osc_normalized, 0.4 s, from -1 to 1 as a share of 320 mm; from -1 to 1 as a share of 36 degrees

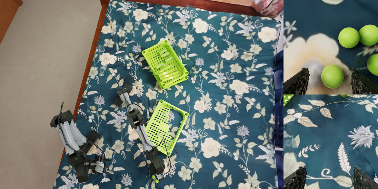R 229 -244 153, 70 32 -64, 42 -91 1, 55. L 557 -102 21, 55 -33 -77, -51 -86 0, 51. Camera 334 4 1265, -16 24 -96, 84 55 0

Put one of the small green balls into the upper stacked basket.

[0.000, 0.000, 0.000, 0.000, 0.000, 0.000, -0.18, 0.000, 0.000, 0.000, 0.000, 0.000, 0.000, -0.10]
